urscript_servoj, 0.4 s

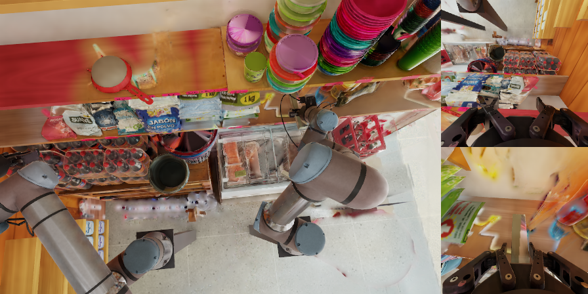R joints 59 -71 130 -176 -72 148, 572 -402 63, 52 5 -85, 9 -100 0, 55. L joints 123 -109 100 -107 -105 28, 347 603 452, 50 -1 -87, -2 100 -2, 88. Camera 85 14 1264, 27 -2 -96, -9 -100 0
servoj([1.0242, -1.2387, 2.2763, -3.0739, -1.2517, 2.5879]) # right
rq_move(94) # right
servoj([2.1429, -1.8956, 1.7466, -1.8612, -1.8392, 0.4953]) # left
rq_move(0) # left

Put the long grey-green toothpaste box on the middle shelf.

servoj([1.1354, -1.0311, 2.0733, -3.1340, -1.3497, 2.7804]) # right
rq_move(212) # right
